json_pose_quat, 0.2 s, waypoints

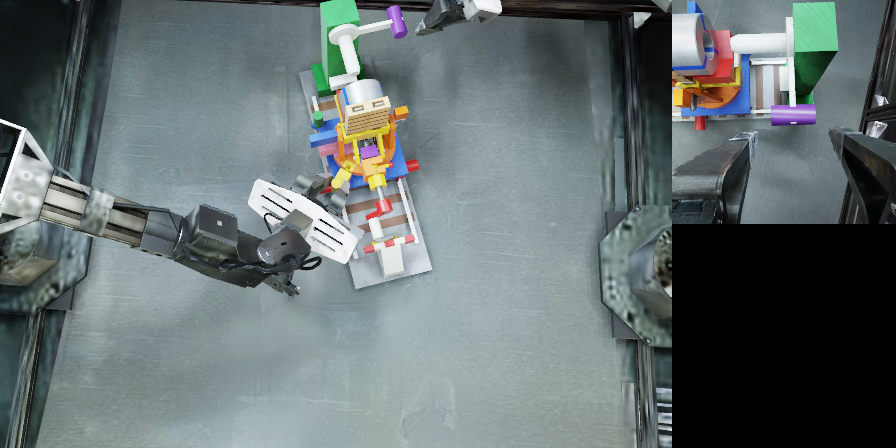R 294 -74 203, -18 58 -79, 95 30 0, 54. L 92 16 86, 64 -36 -67, -48 -88 1, 13. Camera -184 7 948, 25 1 -97, 5 -100 1
{"right": {"position": [0.294, -0.074, 0.203], "rotation": [0.261, -0.561, -0.762, -0.191], "gripper": 0.054}, "left": {"position": [0.092, 0.016, 0.086], "rotation": [0.107, 0.887, -0.225, 0.389], "gripper": 0.013}}

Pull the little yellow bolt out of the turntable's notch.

{"right": {"position": [0.294, -0.073, 0.203], "rotation": [0.262, -0.561, -0.761, -0.192]}, "left": {"position": [0.100, 0.017, 0.086], "rotation": [0.101, 0.889, -0.219, 0.389], "gripper": 0.010}}
